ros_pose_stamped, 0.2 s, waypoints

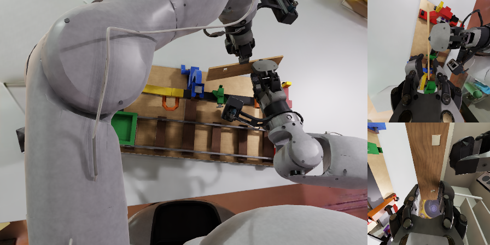R 458 -97 189, 95 21 -23, 22 4 97, 49. L 468 -39 241, -14 -37 -92, -95 -21 22, 22. Camera 155 195 868, 23 -14 -96, -3 -99 14
right_pose: {position: {x: 0.4581, y: -0.0966, z: 0.1891}, orientation: {x: 0.494, y: 0.608, z: 0.488, w: 0.385}}
right_gripper: {position: 0.0489}
left_pose: {position: {x: 0.4678, y: -0.0394, z: 0.2410}, orientation: {x: 0.774, y: -0.601, z: 0.059, w: 0.191}}
left_gripper: {position: 0.0217}

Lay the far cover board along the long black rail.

right_pose: {position: {x: 0.4584, y: -0.0959, z: 0.1897}, orientation: {x: 0.495, y: 0.607, z: 0.489, w: 0.385}}
right_gripper: {position: 0.0060}
left_pose: {position: {x: 0.4669, y: -0.0411, z: 0.2366}, orientation: {x: 0.774, y: -0.601, z: 0.059, w: 0.191}}
left_gripper: {position: 0.0207}
